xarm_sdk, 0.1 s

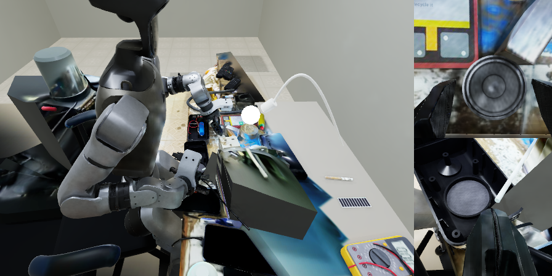R 137 -51 39, 43 73 -54, 87 -49 3, 0. L 235 178 19, 44 -8 -89, -1 -100 8, 66. Camera 126 -465 577, 6 73 -68, 100 -8 1
right.set_servo_cartesian([136.9, -50.8, 39.2, 177.2, -57.4, 63.0])
right.set_gripper_position(0)
left.set_servo_cartesian([235.2, 178.0, 19.3, 174.9, -26.3, 1.7])
left.set_gripper_position(683)

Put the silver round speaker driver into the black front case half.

right.set_servo_cartesian([133.5, -56.1, 29.7, 179.8, -55.5, 59.9])
left.set_servo_cartesian([234.4, 178.0, 18.8, 174.9, -26.3, 1.7])
left.set_gripper_position(388)
